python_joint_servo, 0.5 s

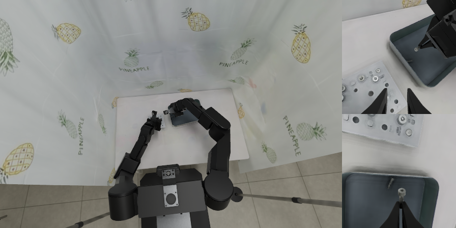R joints -65 18 73 -57 -21 61 33, 551 -66 112, 17 30 -94, 94 25 25, 3. L joints 22 -13 -32 100 29 11 -59, 485 39 158, 64 -45 -62, -46 -87 16, 22. Camera 30 -17 1292, 40 -2 -92, -10 -100 -2
right.servo_j([-1.140, 0.320, 1.270, -0.986, -0.374, 1.064, 0.578])
right.gripper.move(0.003)
left.servo_j([0.381, -0.221, -0.560, 1.747, 0.510, 0.185, -1.033])
left.gripper.move(0.022)

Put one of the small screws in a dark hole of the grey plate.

right.servo_j([-1.027, 0.411, 1.139, -0.984, -0.455, 1.054, 0.194])
right.gripper.move(0.000)
left.servo_j([0.541, -0.225, -0.552, 1.469, 0.832, -0.215, -0.905])
